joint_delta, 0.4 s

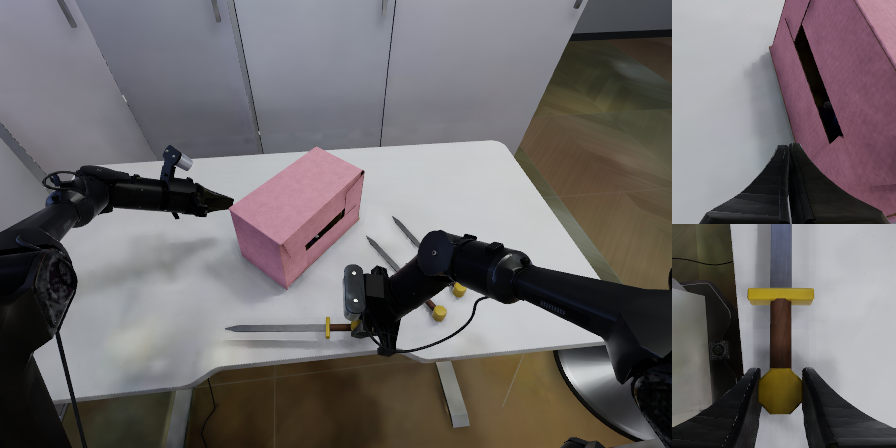R joints 25 90 -50 38 46 -85, 236 -66 51, 3 47 -88, 100 -7 0, 22. L joints 9 123 -93 -67 66 84, 494 180 105, 34 -77 -55, -78 -55 29, 0. Camera -15 -10 607, 65 -5 -76, -7 -100 0

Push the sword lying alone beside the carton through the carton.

R382258555419635654478
